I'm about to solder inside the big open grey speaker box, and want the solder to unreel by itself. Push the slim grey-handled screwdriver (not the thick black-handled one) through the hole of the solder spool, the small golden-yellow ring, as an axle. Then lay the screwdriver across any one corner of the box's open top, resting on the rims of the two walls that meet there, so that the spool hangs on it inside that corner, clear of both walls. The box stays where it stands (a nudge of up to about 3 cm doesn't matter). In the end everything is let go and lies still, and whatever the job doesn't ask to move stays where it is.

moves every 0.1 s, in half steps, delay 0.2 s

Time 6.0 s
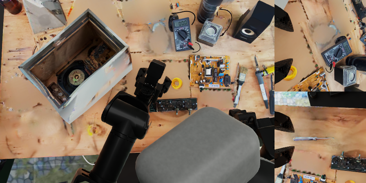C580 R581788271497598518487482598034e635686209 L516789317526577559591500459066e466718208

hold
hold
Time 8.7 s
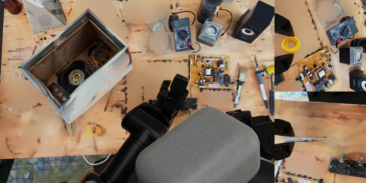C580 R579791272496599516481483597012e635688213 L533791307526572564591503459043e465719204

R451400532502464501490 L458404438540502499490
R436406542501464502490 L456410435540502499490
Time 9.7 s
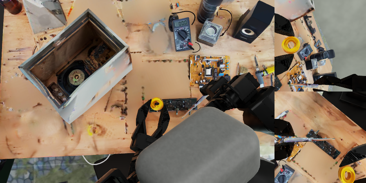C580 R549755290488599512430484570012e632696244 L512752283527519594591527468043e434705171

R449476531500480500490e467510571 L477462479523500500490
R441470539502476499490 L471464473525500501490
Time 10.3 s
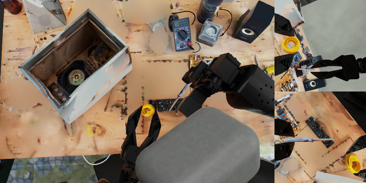C580 R537749298486599510420483557012e623700259 L506744278527503596591532473043e430701169

R460480530504484501490 L478478489516500501490
R457482527502484501490 L479478494516500501490
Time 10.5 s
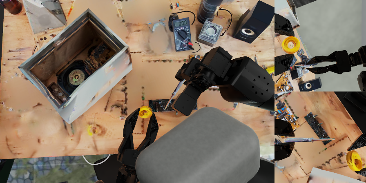C580 R531747300485599508416483552012e619700265 L503741276528494596591534476043e429700169

R444484527500480500490e457484560 L472466496523500500490e502502501
R434478535502478501490e449476573 L466466496525500501490e501502502
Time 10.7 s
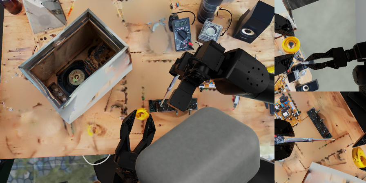C580 R526745303485599507412483545012e614699272 L501738274528487595591536478043e428700169

R459482527502486501490 L475480499516498501490
R453486524502486501490 L481484509517500499490
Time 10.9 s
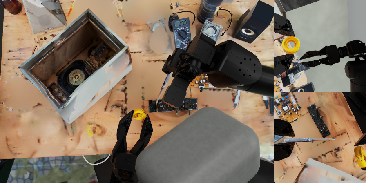C580 R519743306484599506409483538012e610697278 L497734274528479594591538482043e428700169

R441488524500480500490e453474553 L480476519523500499490
R431482530500476500490e446462563 L474476526527498502490
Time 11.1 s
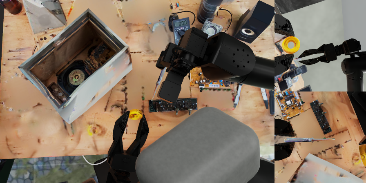C580 R516742308484599506408483535012e607696281 L496733273528476593591539483043e428700170

R457484527502484501490 L482482518516500501490
R452488521502486501490 L489492524516500501490
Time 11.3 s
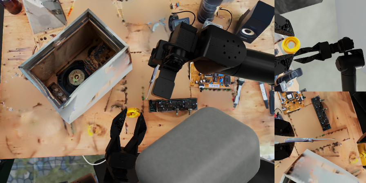C580 R509741311484599504405483526012e601693287 L494730276528466590591540487043e429702173

R447492518500484500490 L494494527521500500490
R443490517500482500490e454462543 L493494531521500500490
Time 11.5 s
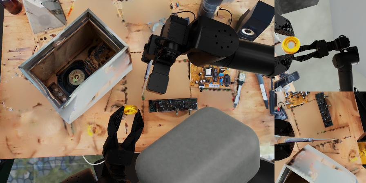C580 R505740313483599503404483521012e597691291 L492730277528461588590541489043e431705176

R456492516500486500490e467454540 L495494526517500499490
R473492515502490499490 L495496517511500499490
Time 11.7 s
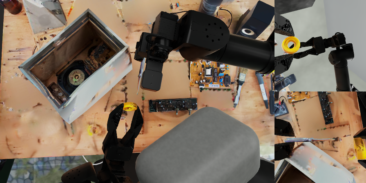C580 R498739314483598501403483515012e592689294 L492729280528455585591542492043e433707180

R475496507502492501490 L498498514511500499490
R475498501499490502490 L499498510513500500490
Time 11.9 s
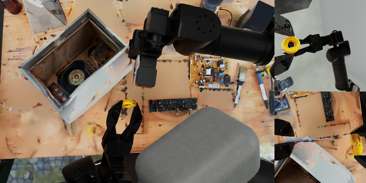C580 R495738316483599502402483511012e589686297 L492729282528452583591542494043e435709183

R477498500499490502490e486472519 L501496511510500501490
R483498501500494500490e489468522 L500496508508500500490
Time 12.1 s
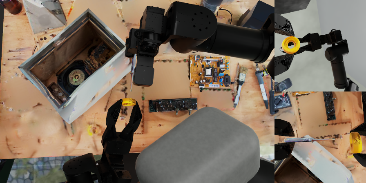C580 R494738316483599502402483509012e588685298 L491729282528449581591542495043e435710185

R490498505501496498490 L500496506506500500490
R491500504500496500490 L500498508506500500490
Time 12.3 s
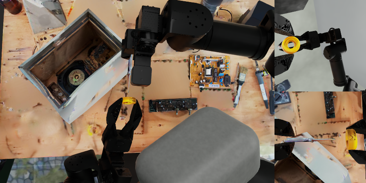C580 R491738316482598501402482505012e586682300 L491729283528446579590543497043e437711188

R487498500500494500490 L500498506506500500490
R488498499e492478512 L500496506506500500490
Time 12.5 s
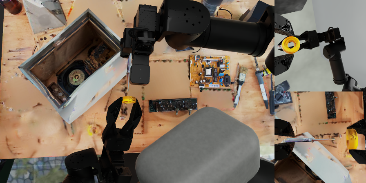C580 R490738316483599501402483505012e585681301 L491729284528445579590543497043e438711189

R488498499500496500490e494476513 L501496504
R495498503 L501498504504500499490
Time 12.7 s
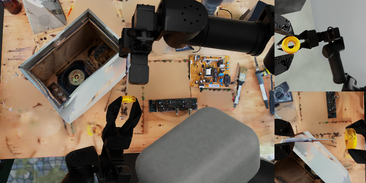C580 R488738316483598500402483503012e584679302 L491729284528443577590543499043e438712191

Le512506501
L502496501e509504496
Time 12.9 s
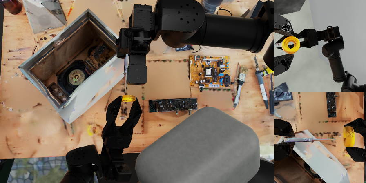C580 R488738316483599500401483502012e583678303 L491729285528442577590543499043e439712192

hold
hold
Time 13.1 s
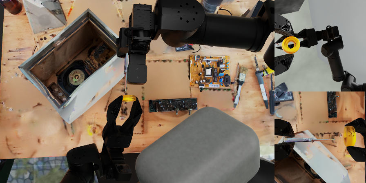C580 R488738316483599500401483502012e583677303 L491729285528442576590543499043e440713192

hold
hold
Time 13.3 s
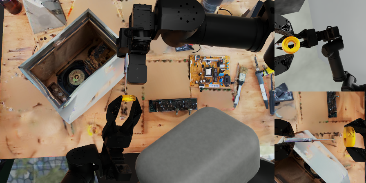C580 R488738316483599500401483501012e583677303 L491729285528442576590543499043e440713191

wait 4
R507482496 L501500504
R517464492 L502500507
R516462494 L500500513
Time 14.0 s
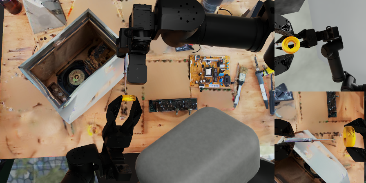C580 R488737316483599500401483501012e584677303 L491729285528442576590543499043e440713192

R512472493 L500500515
R508488481e514478508 L500500523
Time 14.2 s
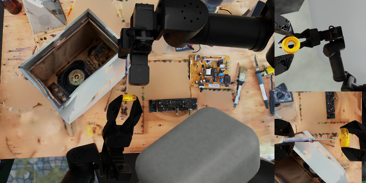C580 R489734315483599500401483501012e585676303 L492729285528442576590543499043e440713192

R505496474e512478508 L500500529
R506500473 L501500534
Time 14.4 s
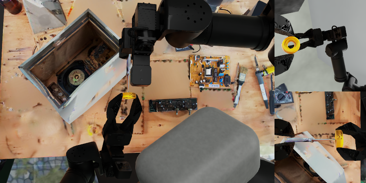C580 R490731313483598500402483501012e586675303 L491729287528442576590543499043e441713193

R503500470 L501502534
R503502476 L502502528
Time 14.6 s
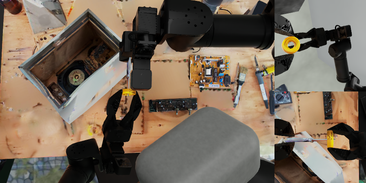C580 R490731310482598500402483501012e587673304 L491729291528442576590543499043e442713196

R504504478e505488504 L502500521
R505502485e506482508 L502502515
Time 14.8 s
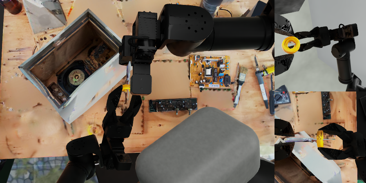C580 R490731307482598500402482501012e587673304 L491729294528441576590543500043e442714198

R505500491 L500500513
R503500497 L500502508499500498528
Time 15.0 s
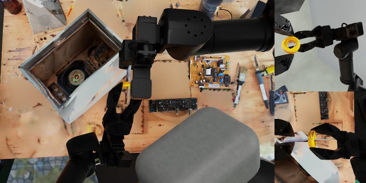C580 R490731305483598500402483501012e587672305 L491729295528442576590543499043e443714200

L501504504498500499528
L502504494500500500524
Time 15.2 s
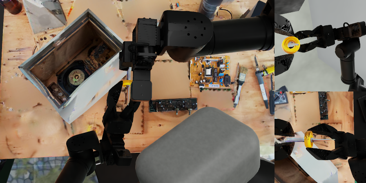C580 R490731305483598500402483501012e587672305 L491729296528442576591542499044e443714200

Re504480507 L500502485500500500510
Re504478507 L501498463
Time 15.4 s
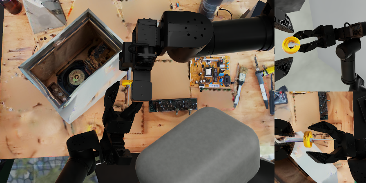C580 R490731304483598500402483501012e587671305 L491729296528442576591542499064e443714200

R503500503 L500494444
R497500512 L499492431e487494430
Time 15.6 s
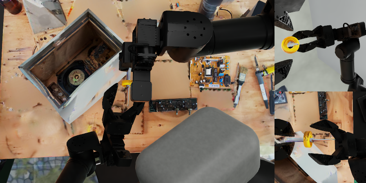C580 R490731304483598500402483501012e587670305 L491729294528441576591542499070e443714199

R490498520 L497490426e490490428
R486496527 L495490426
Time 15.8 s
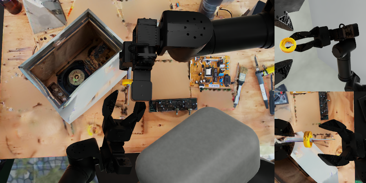C580 R491731305483599500401483501012e587669306 L492728286529442576590543499070e441713191

R486494519 L494494448
R479492537e482474511 L498492451
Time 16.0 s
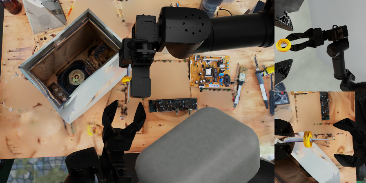C580 R490731307483599500401483501012e587669306 L492727280528442576591542499070e440712186

R469490556498500501490e469470512 L497488445
R472490561 L499492446
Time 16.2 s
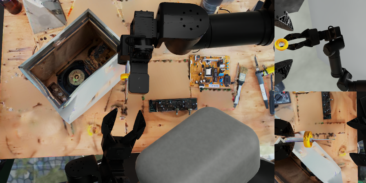C580 R488731310483599499401483501012e584668307 L491726274528441576591542499070e438710181

R472496559 L498498472
R467498561 L498500493e510500486
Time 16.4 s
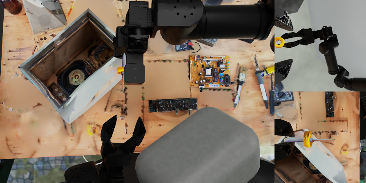C580 R485730317483599499401483501012e581666308 L491725268528442576591542499070e437709177

R465498571 Le511504491
R477496543
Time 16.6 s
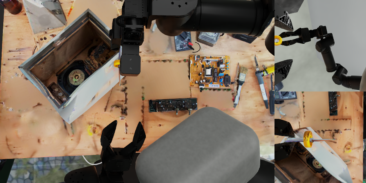C580 R483730323483599499401483501012e577665308 L491724267528442576591542499070e437708175

R481512538499502502490
R476526539
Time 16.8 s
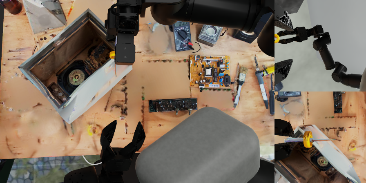C580 R480730328483599499401483502012e574664308 L491724267528442576591542499070e438708175

R479528544
R481520536
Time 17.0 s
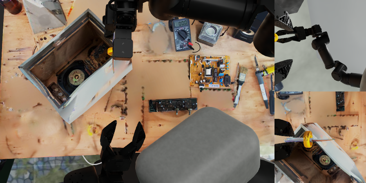C580 R478733331483598498402483501012e570664308 L491725267528442576591542499070e438708175

R488510526
R491510516500502500490
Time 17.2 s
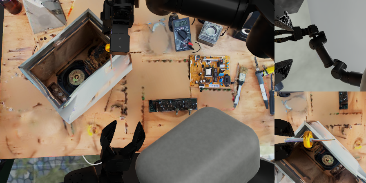C580 R477735334483598498402483501012e567664307 L491725267528442576591542499070e438708175

R492512512
R493514510
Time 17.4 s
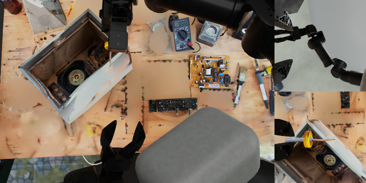C580 R476737336483599498401483502012e565664307 L491725267528442576591542499070e438708175

R495512509 Le510504493
R494508507 Le510504493
